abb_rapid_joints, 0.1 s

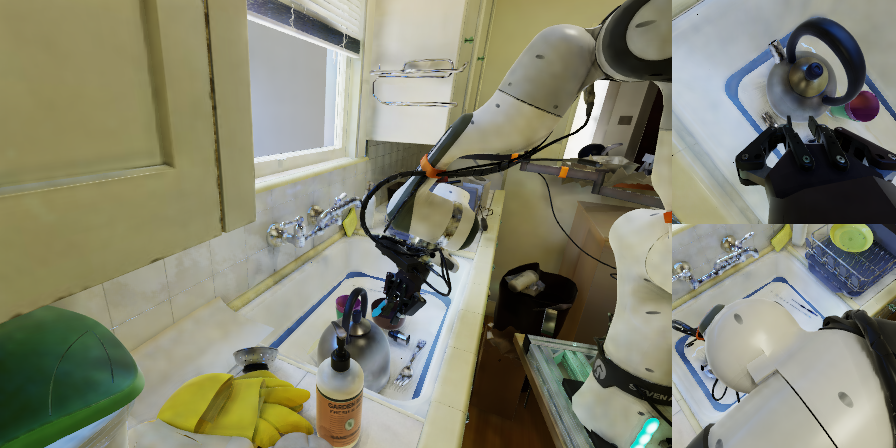R joints 4 9 -23 -149 70 159 58, 433 -147 155, 33 19 -92, 60 -80 5, 35. Camera 416 559 636, 21 -92 -33, -97 -24 3
MoveAbsJ [4.0,9.3,-22.8,-148.8,70.2,158.6,58.0], vmax, fine, tool0;
g_MoveTo 35.4;

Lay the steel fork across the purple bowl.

MoveAbsJ [3.3,14.2,-25.6,-144.9,54.4,153.0,59.8], vmax, fine, tool0;
g_MoveTo 35.0;
